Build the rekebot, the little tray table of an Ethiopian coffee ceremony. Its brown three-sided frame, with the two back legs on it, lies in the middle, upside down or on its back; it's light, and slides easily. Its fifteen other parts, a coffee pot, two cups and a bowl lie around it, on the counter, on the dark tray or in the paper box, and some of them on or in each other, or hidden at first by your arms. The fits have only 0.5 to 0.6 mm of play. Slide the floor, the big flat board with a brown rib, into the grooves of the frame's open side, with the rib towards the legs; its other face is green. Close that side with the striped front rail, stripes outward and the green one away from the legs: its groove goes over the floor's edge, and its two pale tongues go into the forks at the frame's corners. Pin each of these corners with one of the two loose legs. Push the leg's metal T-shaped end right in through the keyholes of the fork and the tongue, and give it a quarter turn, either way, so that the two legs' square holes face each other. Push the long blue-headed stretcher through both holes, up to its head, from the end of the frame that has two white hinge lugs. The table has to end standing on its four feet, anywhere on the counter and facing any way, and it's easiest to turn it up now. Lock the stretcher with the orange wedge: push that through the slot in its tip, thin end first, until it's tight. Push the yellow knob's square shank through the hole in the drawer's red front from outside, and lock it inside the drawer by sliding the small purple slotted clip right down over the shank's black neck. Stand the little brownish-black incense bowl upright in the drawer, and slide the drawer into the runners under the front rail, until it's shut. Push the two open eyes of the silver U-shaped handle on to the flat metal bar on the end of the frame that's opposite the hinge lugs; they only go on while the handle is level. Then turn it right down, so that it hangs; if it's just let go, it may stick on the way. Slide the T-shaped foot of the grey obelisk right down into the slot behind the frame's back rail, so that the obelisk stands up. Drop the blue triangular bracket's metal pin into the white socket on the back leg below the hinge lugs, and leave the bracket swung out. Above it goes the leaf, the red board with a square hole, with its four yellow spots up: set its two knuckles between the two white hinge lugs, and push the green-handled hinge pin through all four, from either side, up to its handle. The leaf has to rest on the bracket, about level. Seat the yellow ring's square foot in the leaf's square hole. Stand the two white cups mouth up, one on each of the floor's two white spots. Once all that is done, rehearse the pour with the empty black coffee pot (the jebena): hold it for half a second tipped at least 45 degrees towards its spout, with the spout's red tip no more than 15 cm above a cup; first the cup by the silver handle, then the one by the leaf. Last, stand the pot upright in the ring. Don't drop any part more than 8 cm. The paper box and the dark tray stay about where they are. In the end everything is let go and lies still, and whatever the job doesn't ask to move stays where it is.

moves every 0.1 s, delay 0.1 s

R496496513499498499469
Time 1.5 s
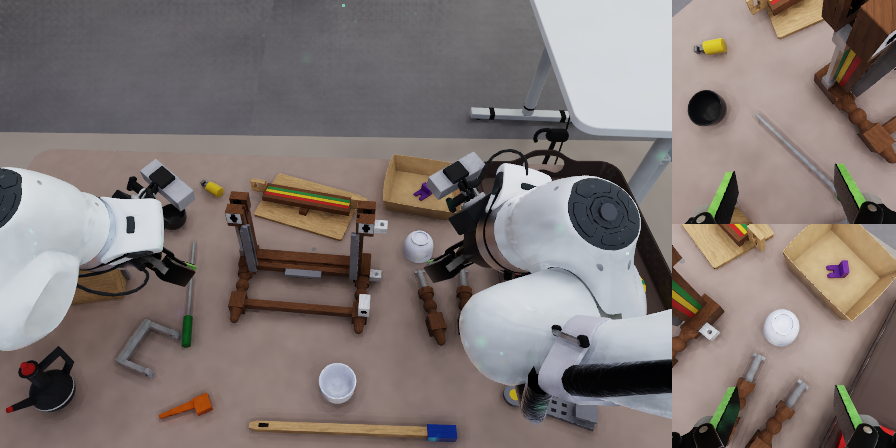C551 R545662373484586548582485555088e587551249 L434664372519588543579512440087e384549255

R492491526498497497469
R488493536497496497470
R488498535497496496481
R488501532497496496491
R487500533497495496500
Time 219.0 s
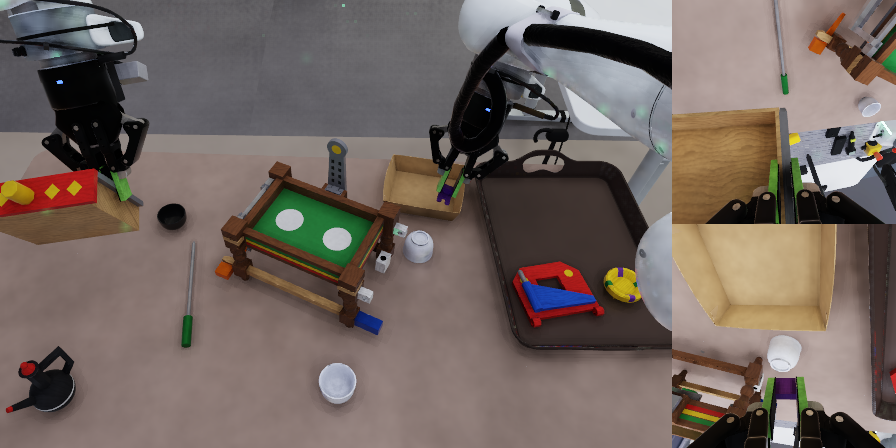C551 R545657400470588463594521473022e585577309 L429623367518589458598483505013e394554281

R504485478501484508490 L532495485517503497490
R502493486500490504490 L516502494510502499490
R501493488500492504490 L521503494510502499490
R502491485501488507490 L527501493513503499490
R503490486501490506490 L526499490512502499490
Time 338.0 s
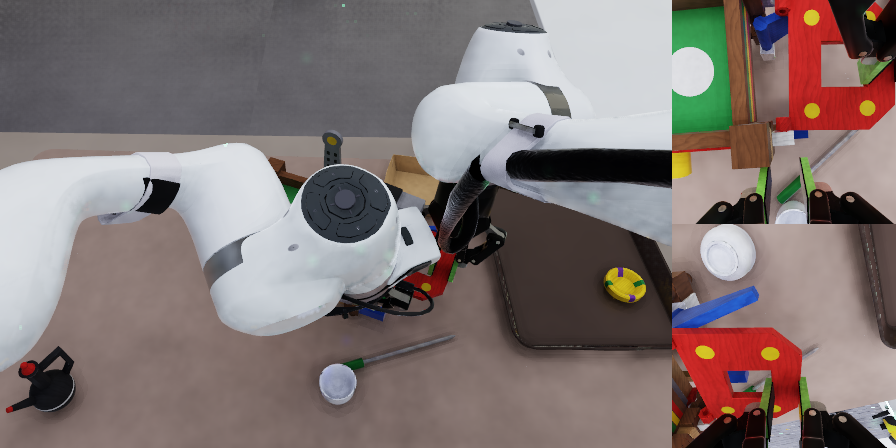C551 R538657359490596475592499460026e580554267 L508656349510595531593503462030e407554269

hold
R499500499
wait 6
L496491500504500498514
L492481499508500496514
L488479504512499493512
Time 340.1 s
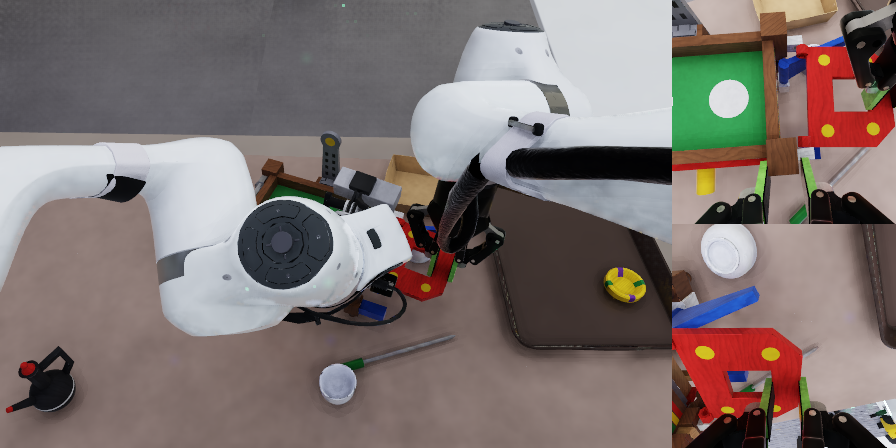C551 R537657359490596474592499461026e581554268 L504650355519586547593500463030e399551268

L502500501500500500472
L502500501500500500472
L502500501500500500472
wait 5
R499500501499499500490
R499500502499498500490
R499500503499496500490
R499500504499496500490
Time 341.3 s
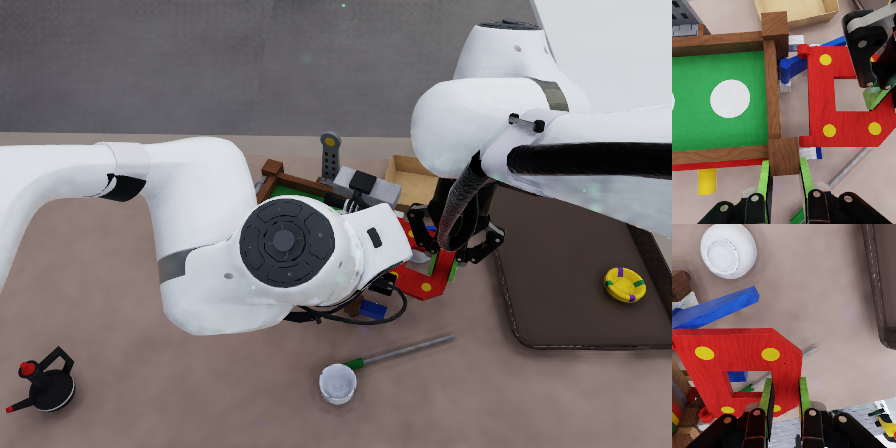C551 R538657360490596473593499462026e581554270 L504650355518586547593500464028e399551268

R500500503499496499490
R501500502498496499490
R502500501
hold
hold
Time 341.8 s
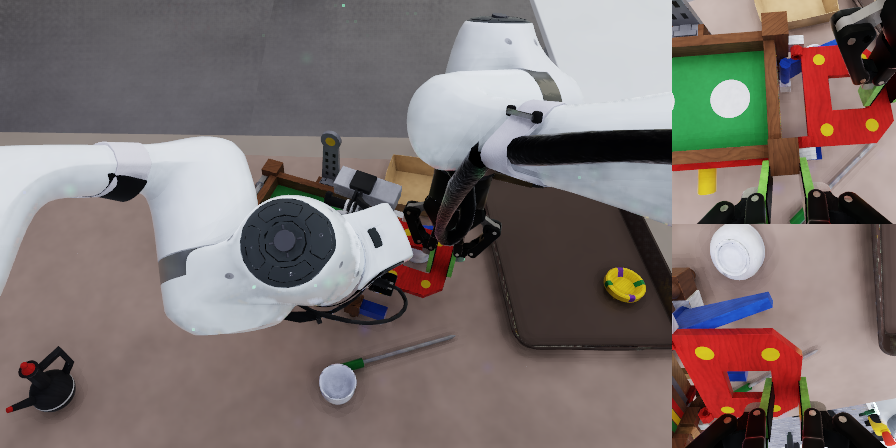C551 R537657361492595471594498467026e583555273 L504650355518586547593500464028e399551268

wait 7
R501500500
R502499500
R502499500
hold
L499500500500500500516
L499500500500500500516
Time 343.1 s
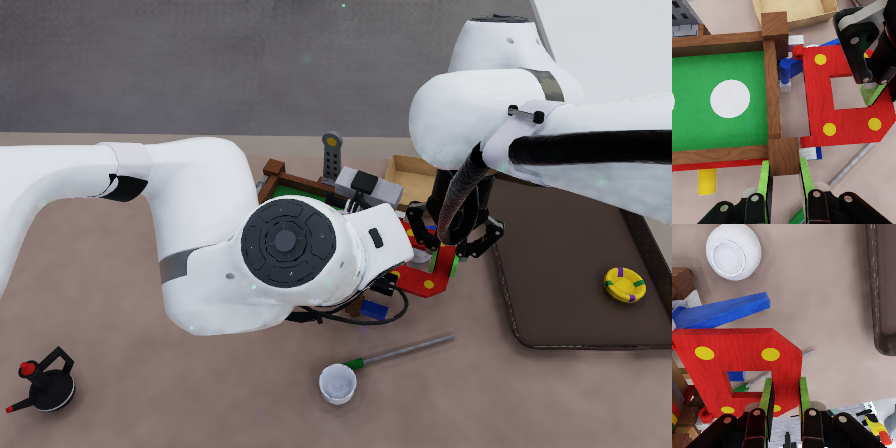C551 R538657361493595471595497468026e583555273 L505650355518586547593500463028e399551268

L499500500500500500516
L498500499500500500510
L499500498
L499500498
hold
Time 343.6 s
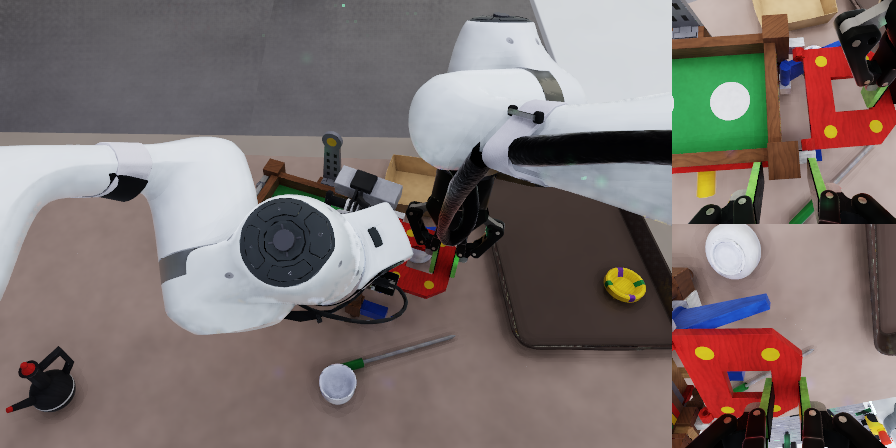C551 R538657361493595470595497468026e583555273 L505650355519586547593500463044e399551268

hold
hold
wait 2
L497494492
L494488484
L491489472498500501528
